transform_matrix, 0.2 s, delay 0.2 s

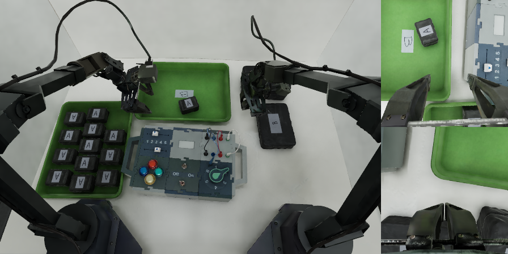R 403 -169 82, 1 12 -99, 99 14 3, 0. L 392 158 134, -1 -46 -89, -100 0 1, 66. Camera -3 0 746, 44 3 -90, 1 -100 -2
right matrix: -0.138 0.990 0.010 0.403 0.984 0.136 0.118 -0.169 0.116 0.026 -0.993 0.082; gripper: 0.000
left matrix: 0.004 -1.000 -0.012 0.392 -0.887 0.002 -0.462 0.158 0.462 0.012 -0.887 0.134; gripper: 0.066

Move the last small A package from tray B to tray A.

right matrix: 0.027 1.000 0.005 0.373 0.980 -0.027 0.199 -0.290 0.199 -0.001 -0.980 0.077
left matrix: 0.004 -1.000 0.003 0.440 -0.747 -0.005 -0.665 0.075 0.665 0.000 -0.747 0.141; gripper: 0.067
